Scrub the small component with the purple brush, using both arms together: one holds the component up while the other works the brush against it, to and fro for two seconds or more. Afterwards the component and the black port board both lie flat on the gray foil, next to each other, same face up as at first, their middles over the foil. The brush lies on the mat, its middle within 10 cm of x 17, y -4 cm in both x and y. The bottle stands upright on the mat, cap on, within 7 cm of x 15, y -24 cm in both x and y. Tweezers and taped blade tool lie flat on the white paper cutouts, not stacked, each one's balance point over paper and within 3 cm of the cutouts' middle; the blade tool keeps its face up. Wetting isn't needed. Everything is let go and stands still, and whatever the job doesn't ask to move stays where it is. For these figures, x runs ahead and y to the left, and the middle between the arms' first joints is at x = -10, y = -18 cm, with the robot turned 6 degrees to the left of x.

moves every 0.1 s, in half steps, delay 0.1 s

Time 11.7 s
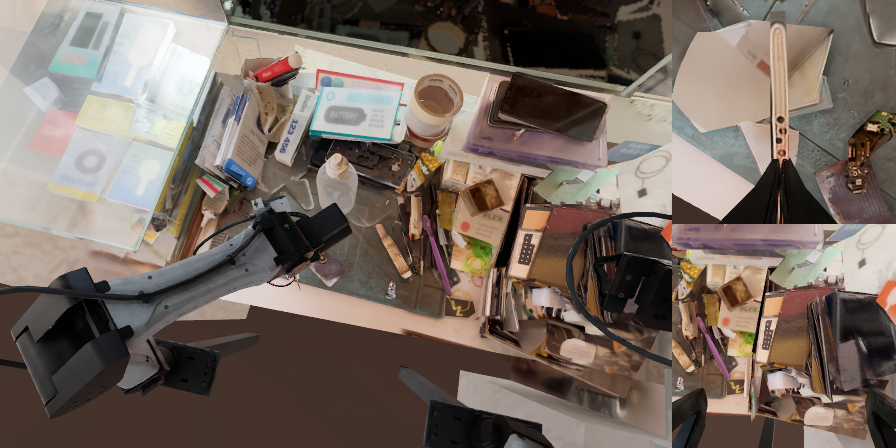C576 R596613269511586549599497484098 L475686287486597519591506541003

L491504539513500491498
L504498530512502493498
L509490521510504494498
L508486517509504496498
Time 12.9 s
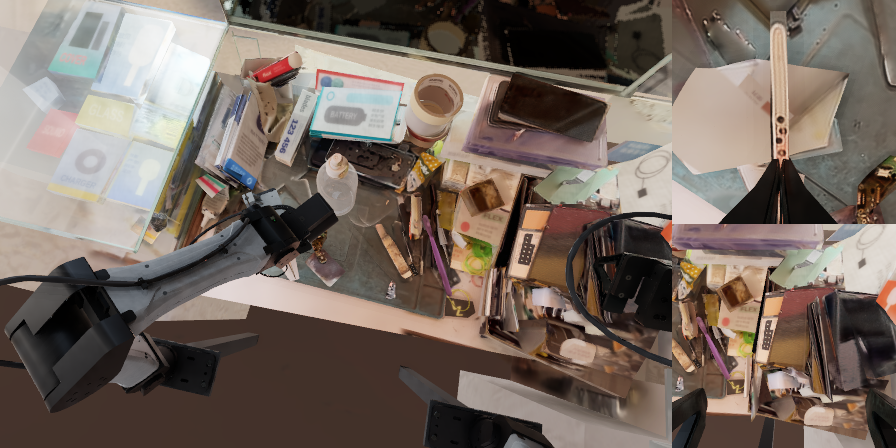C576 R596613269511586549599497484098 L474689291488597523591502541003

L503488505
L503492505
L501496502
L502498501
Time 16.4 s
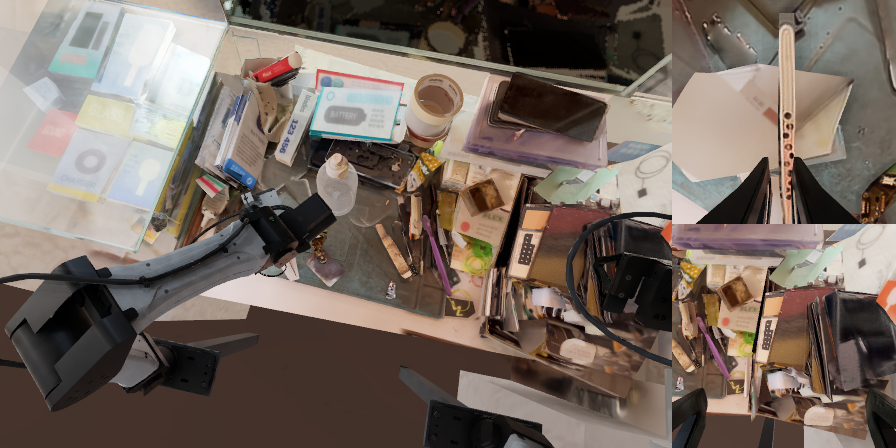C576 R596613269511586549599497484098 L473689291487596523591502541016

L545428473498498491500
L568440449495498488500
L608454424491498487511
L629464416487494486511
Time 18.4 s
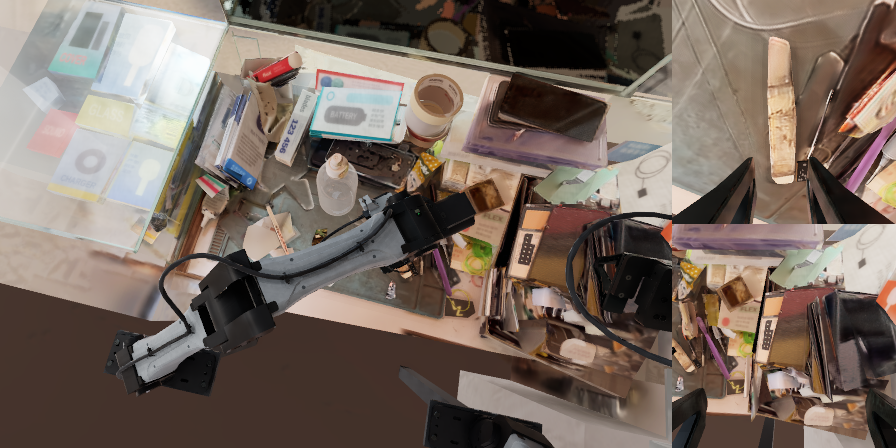C576 R596613269511586549599497484098 L533684285509599505588490546034

L504496501
hold
L496502501
L496504501
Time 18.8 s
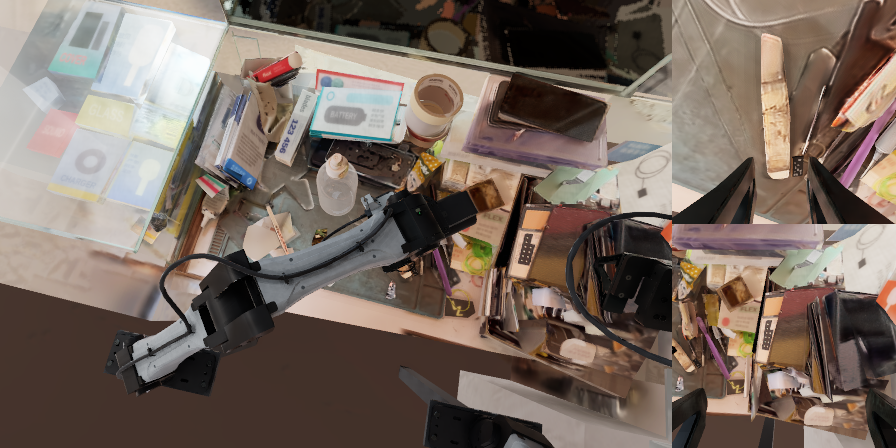C576 R596613269511586549599497484098 L534683285510599504588489546034

hold
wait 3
L501512498
L503526497
L503542497
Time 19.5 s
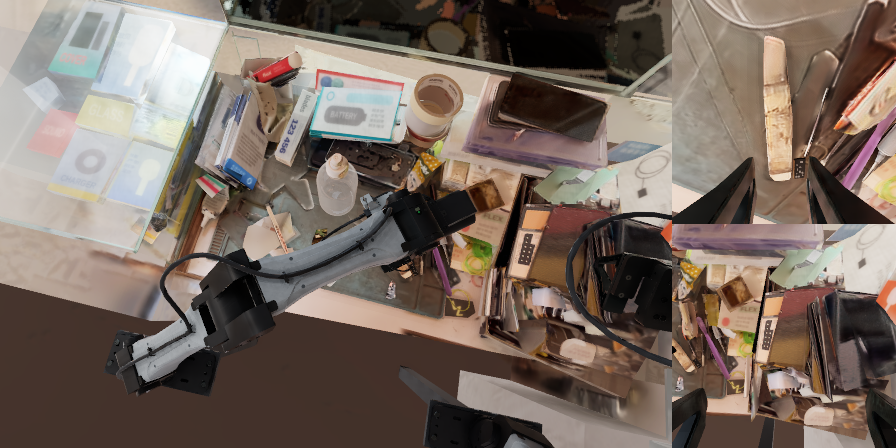C576 R596613269511586549599497484098 L533684285510599504588490546034

L503554497
L507548498
L508536500
L510524501
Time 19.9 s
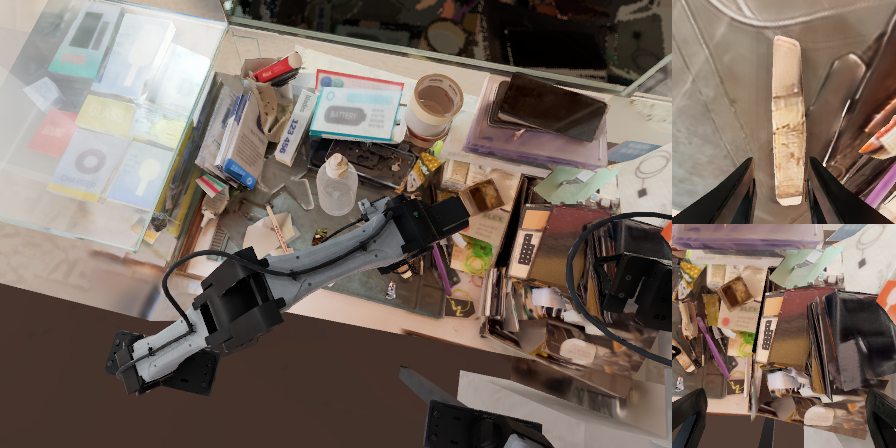C576 R596613269511586549599497484098 L532690285508600503588492546034

L508516500
L509514498
L507512498
L505510497
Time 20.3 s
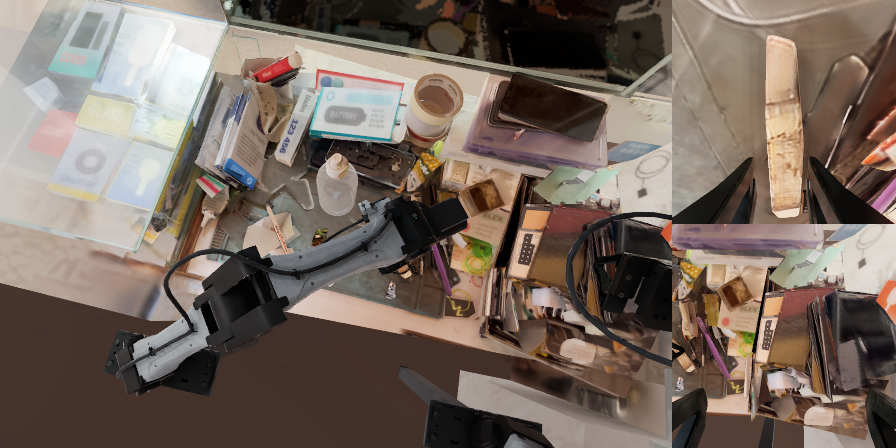C576 R596613269511586549599497484098 L533692285509600504588490546034

L503510497
L501510496
L501508496
L501508496
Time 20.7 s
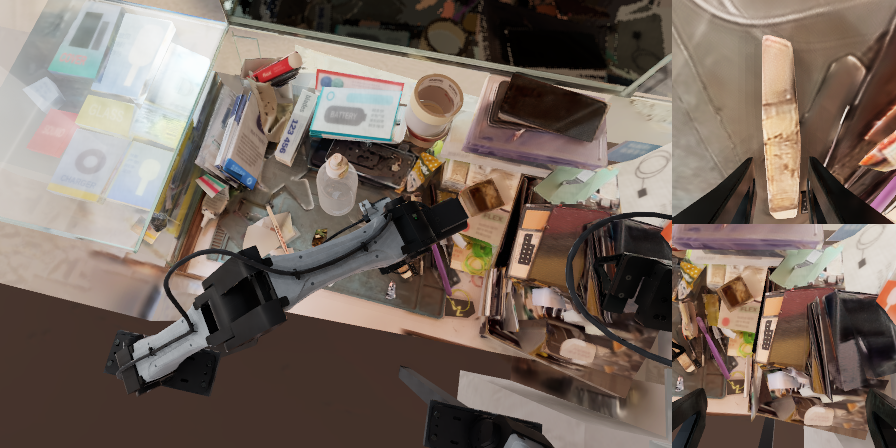C576 R596613269511586549599497484098 L533693285509600504588490546034

L503504497
L503502497
hold
hold
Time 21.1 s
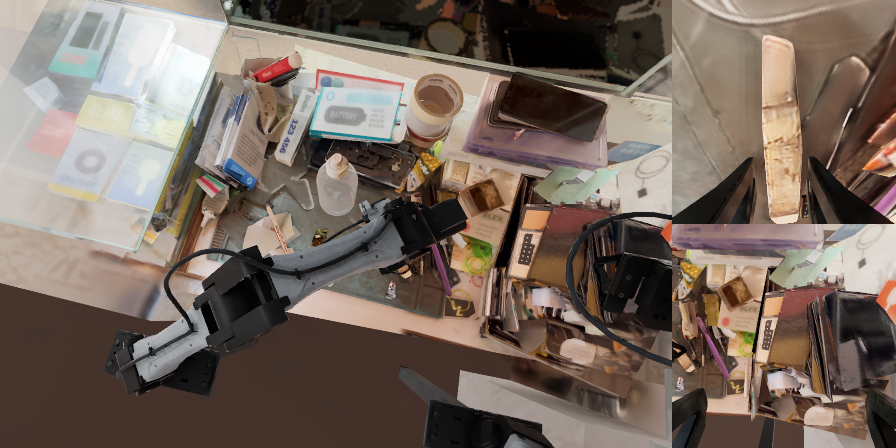C576 R596613269511586549599497484098 L533694285509599504588490546034

hold
hold
hold
L499498502500500500475
L499498502500500500475
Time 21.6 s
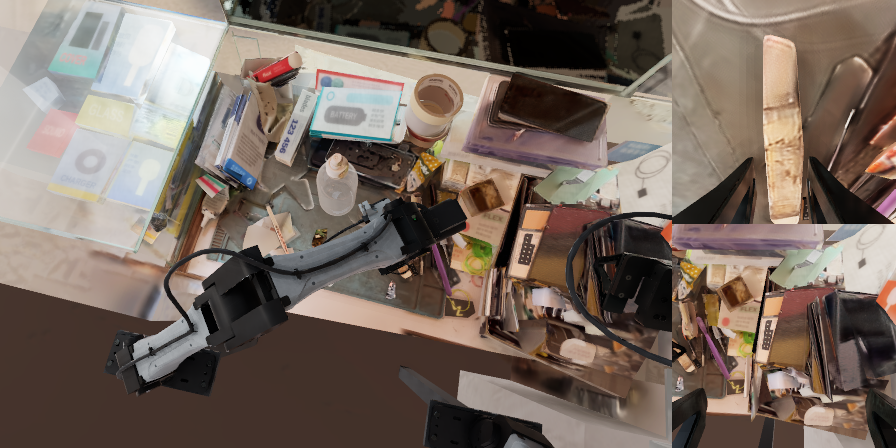C576 R596613269511586549599497484098 L533694285509599504588490546023

L500498500500500500486
L500498500500500500487
L500498500500500500487
hold
L500494500
L500472500
L498450499
L497436495
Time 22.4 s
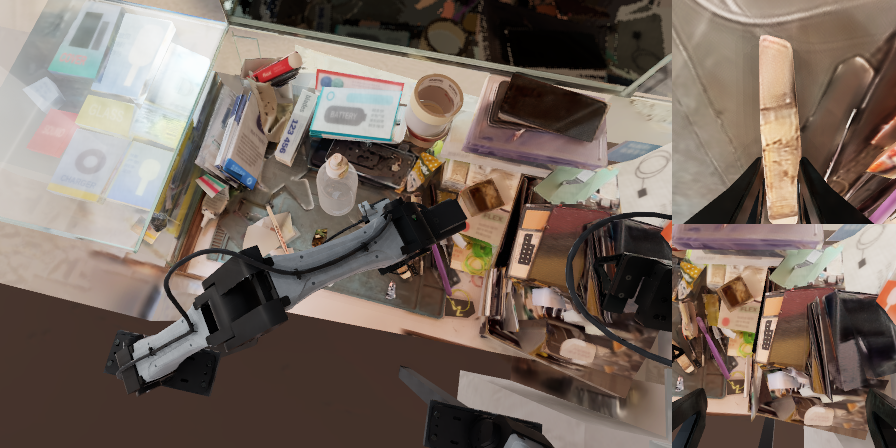C576 R596613269511586549599497484098 L533692285509600504588490546023

L494432492
L479442478501502502490
L472444467
L453448452504504501490
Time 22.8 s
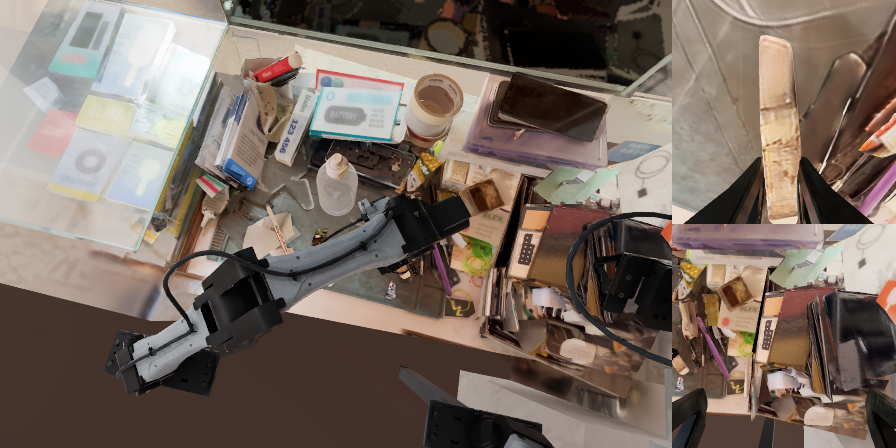C576 R596613269511586549599497484098 L531689284506600502588493546023

L440448446506504500490
L424452458509504496490
L414458474510502494490
L394460501510502494490
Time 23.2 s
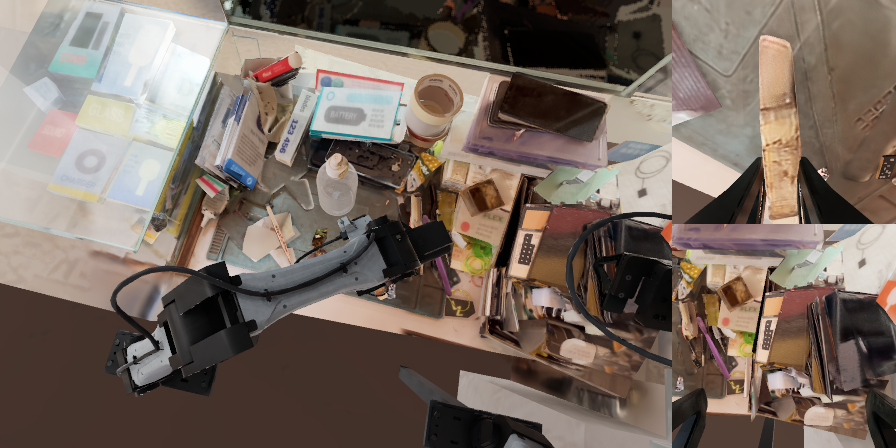C576 R596613269511586549599497484098 L515687272499600500590501543023

L381460525510504493490
L368460555512504493490
L364460570512506495490
L368464577511510497490
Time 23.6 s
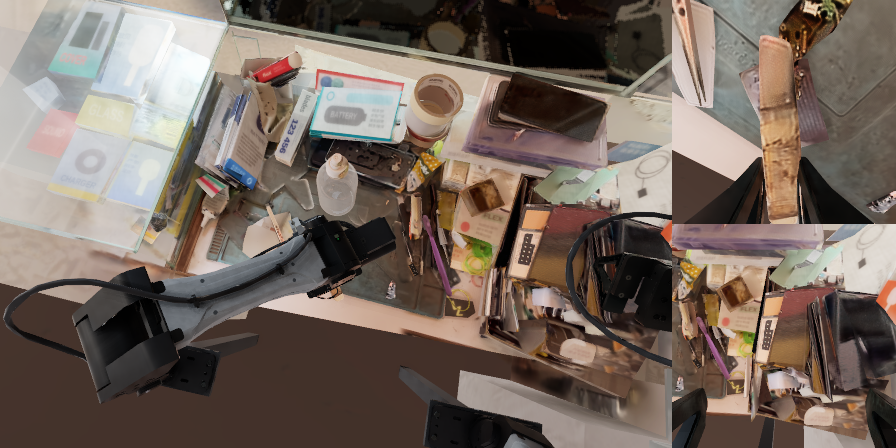C576 R596613269511586549599497484098 L492684276498600501589502546023

L373472577511512499490
L390488567511514499490
L407498557510516501490
L436512542509516498490
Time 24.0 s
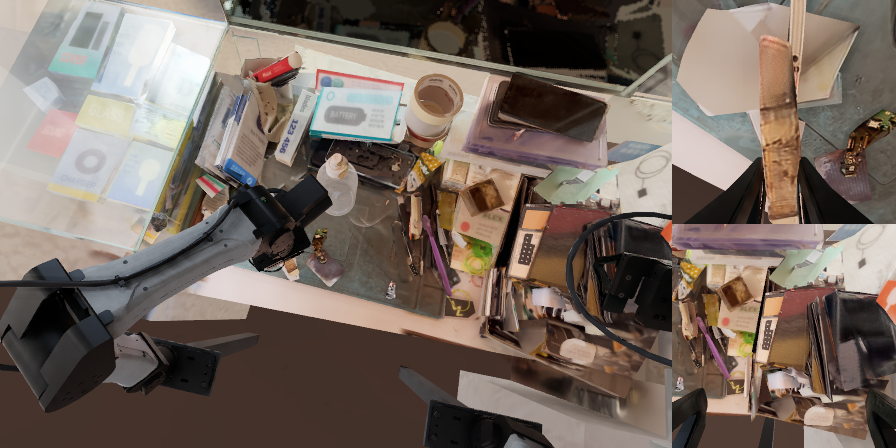C576 R596613269511586549599497484098 L472683286496600501589503546023

L455518533509514496490
L479516523509512496490
L495508519512510495490
L505496520512508495490
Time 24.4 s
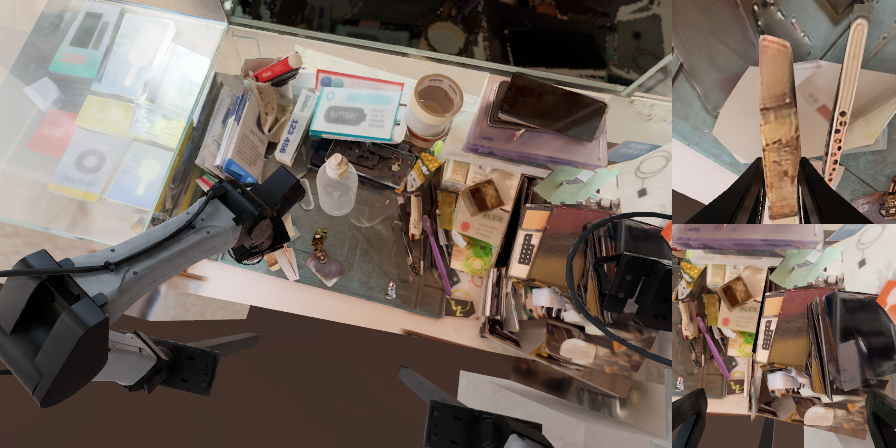C576 R596613269511586549599497484098 L466688288496600501590503542023

L502492515509506496490
L501490513509504498490
L499490510507502498490
L497490510507502498490
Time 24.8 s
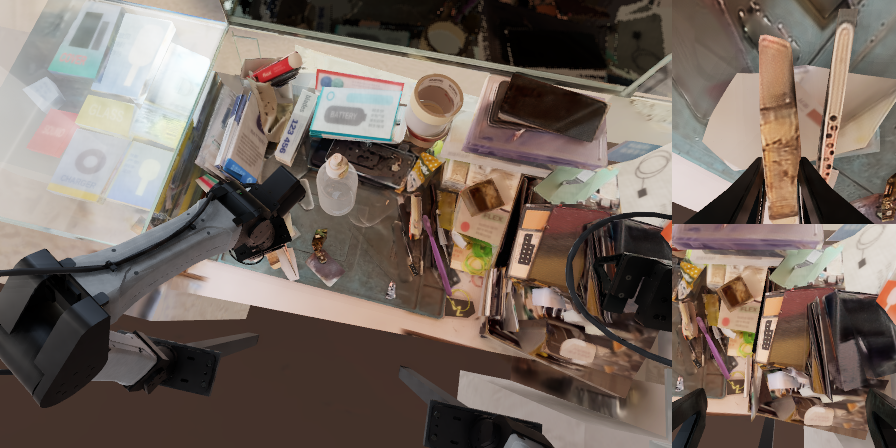C576 R596613269511586549599497484098 L467688289497600503591501541023

L497490510507502498490
L498490508506502500490
L498488508
L498490506
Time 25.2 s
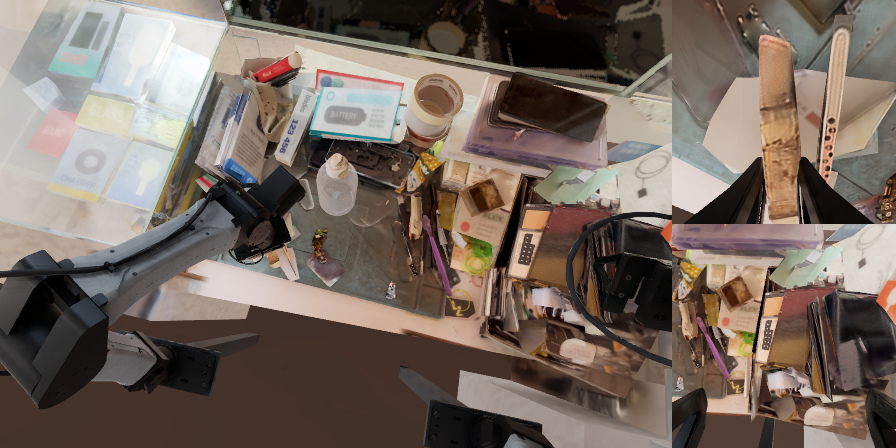C576 R596613269511586549599497484098 L467688289497600505591501540023

L499494504
hold
hold
hold
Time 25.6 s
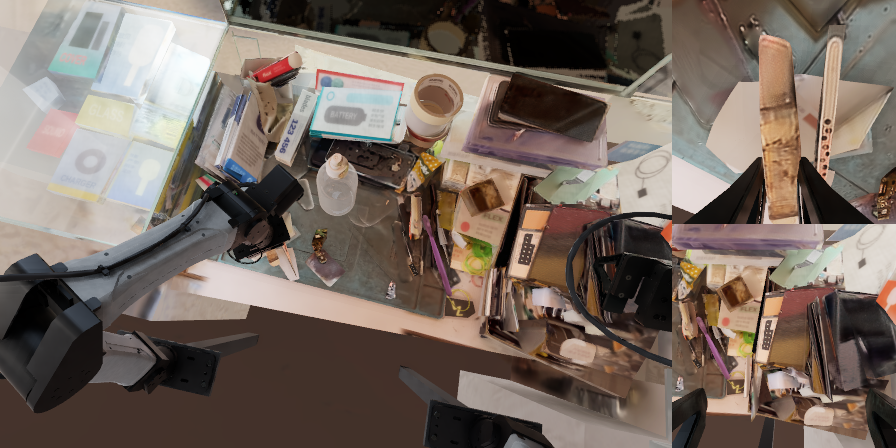C576 R596613269511586549599497484098 L467687290498600506592500540023

hold
L502502501
L502504501
L502510501
L502514501
L500518500
L499522498
L499522498
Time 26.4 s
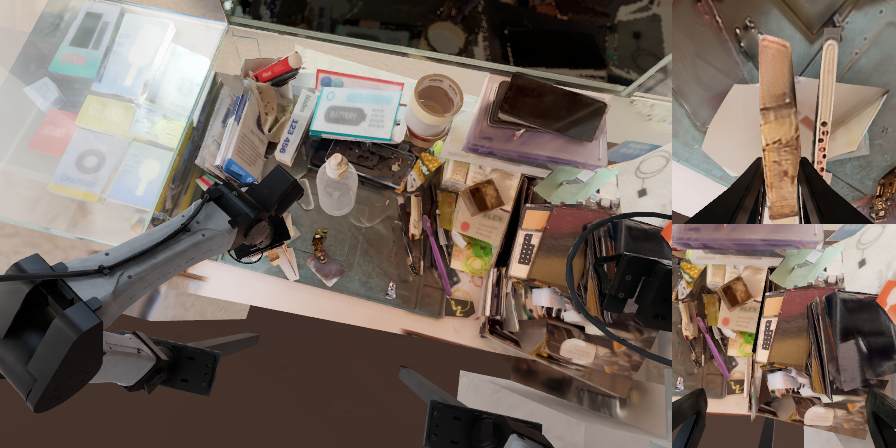C576 R596613269511586549599497484098 L467688290499600507592499540023

L499520498
L497518497
L497518495
L495518495
